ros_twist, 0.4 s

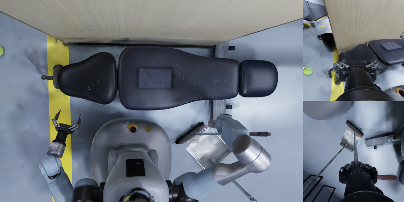R 148 -556 66, -39 -40 -83, 91 -31 -28, 19. L 296 334 122, 78 -21 -59, -25 -97 1, 104. Camera 511 45 1506, -11 -10 -99, 1 -99 10

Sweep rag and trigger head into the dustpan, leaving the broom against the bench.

right_twist: {linear: {x: -0.126, y: -0.110, z: 0.001}, angular: {x: 0.01, y: 0.01, z: -0.11}}
right_gripper: {position: 0.000}
left_twist: {linear: {x: 0.000, y: 0.000, z: 0.000}, angular: {x: 0.00, y: 0.00, z: 0.00}}
left_gripper: {position: 0.104}
